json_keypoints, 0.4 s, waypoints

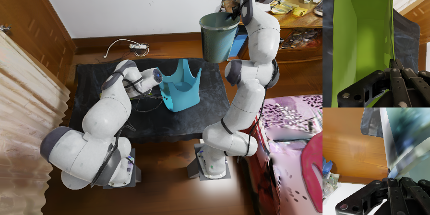R 735 -488 1203, 29 11 -95, -20 98 5, 5. L 399 239 1007, 34 63 -70, 80 20 56, 3. Camera -197 42 1842, 46 -3 -89, -7 -100 0
{"right": {"points": [699.8, -501.5, 1317.1, 737.1, -500.6, 1202.4, 731.9, -475.9, 1203.7]}, "left": {"points": [358.2, 163.7, 1091.4, 407.8, 241.2, 1013.6, 389.8, 236.7, 1000.9]}}

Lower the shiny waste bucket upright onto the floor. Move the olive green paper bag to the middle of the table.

{"right": {"points": [677.5, -545.0, 1285.7, 713.0, -536.5, 1170.9, 708.5, -517.0, 1172.8]}, "left": {"points": [331.8, 146.3, 1130.2, 374.8, 220.7, 1045.9, 357.3, 217.6, 1036.6]}}
